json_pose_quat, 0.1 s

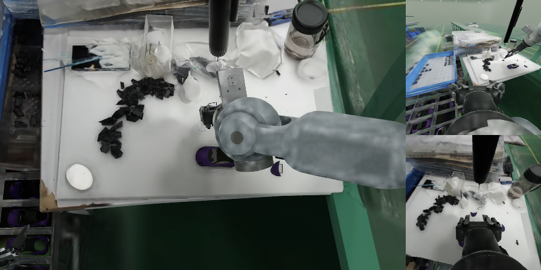R 544 -33 42, 48 9 -87, 19 -98 0, 48. L 305 346 139, 78 -21 -59, -26 -97 0, 102. Camera 155 3 991, 33 0 -94, 0 -100 0
{"right": {"position": [0.544, -0.033, 0.042], "rotation": [0.022, -0.963, -0.091, -0.251], "gripper": 0.048}, "left": {"position": [0.305, 0.346, 0.139], "rotation": [0.059, 0.883, -0.118, 0.450], "gripper": 0.102}}

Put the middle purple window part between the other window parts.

{"right": {"position": [0.545, -0.025, 0.042], "rotation": [0.026, -0.962, -0.103, -0.251], "gripper": 0.049}}
